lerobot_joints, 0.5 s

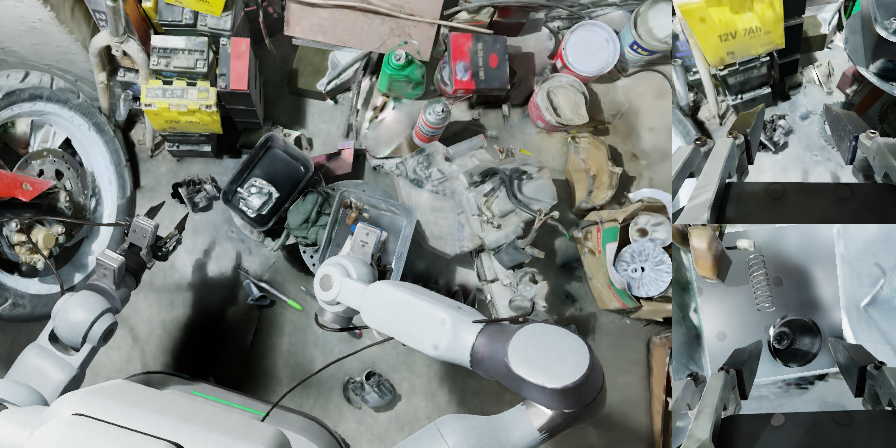R joints 33 49 -102 118 148 4 58, 381 -181 261, 23 -11 -97, -9 -99 9, 60. L joints 102 -69 -28 -128 -20 33 -7, 367 209 278, 79 -12 -61, -14 -99 2, 51. Camera 256 -147 1624, 13 3 -99, 29 -96 0
{"right_j1.pos": 32.9, "right_j2.pos": 49.1, "right_j3.pos": -101.9, "right_j4.pos": 117.5, "right_j5.pos": 148.3, "right_j6.pos": 4.5, "right_j7.pos": 58.4, "right_grip.pos": 60, "left_j1.pos": 102.3, "left_j2.pos": -69.0, "left_j3.pos": -28.4, "left_j4.pos": -128.2, "left_j5.pos": -19.6, "left_j6.pos": 32.9, "left_j7.pos": -7.0, "left_grip.pos": 50}

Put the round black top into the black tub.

{"right_j1.pos": 32.9, "right_j2.pos": 49.1, "right_j3.pos": -101.9, "right_j4.pos": 117.5, "right_j5.pos": 148.4, "right_j6.pos": 4.5, "right_j7.pos": 58.4, "right_grip.pos": 10, "left_j1.pos": 102.3, "left_j2.pos": -69.0, "left_j3.pos": -28.4, "left_j4.pos": -128.2, "left_j5.pos": -19.6, "left_j6.pos": 32.9, "left_j7.pos": -7.0, "left_grip.pos": 49}
